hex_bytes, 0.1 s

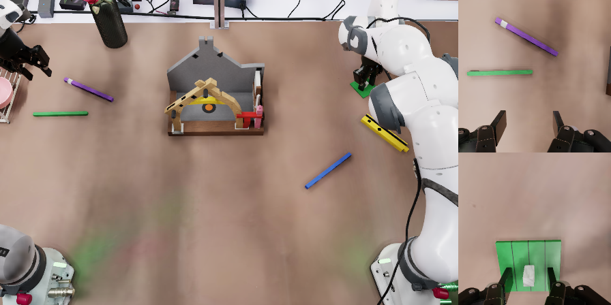R 523 1128 853, 13 97 -23, 85 1 53, 46. L -546 885 699, 24 97 1, 97 -24 3, 59. Camera 1147, 1 89 45, 100 -1 0

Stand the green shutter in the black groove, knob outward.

8008008008008008007C880080080080080080051A
